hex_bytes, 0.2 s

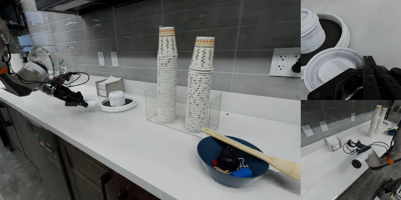R -373 295 800, 86 50 -8, -18 15 -97, 2. Camera 358, -2 34 94, 100 5 0

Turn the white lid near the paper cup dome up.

7FE80B8048097FAC66FFA
